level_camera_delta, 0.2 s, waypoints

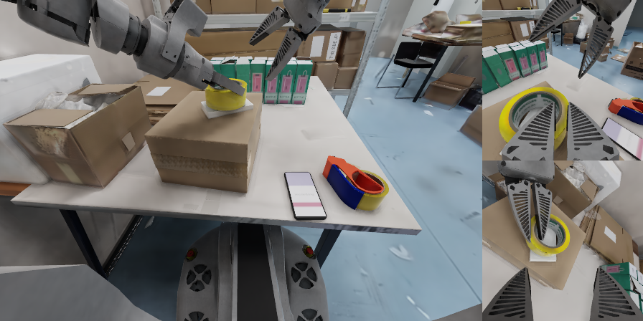R 52 116 576, -57 77 27, -30 -51 81, 119. L -16 172 506, 63 54 55, 66 0 -75, 21. Base. Camera 1162, -1 63 78, 100 2 0

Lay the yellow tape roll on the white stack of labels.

R500500500500500500501 L500500500500500500526 B500500500
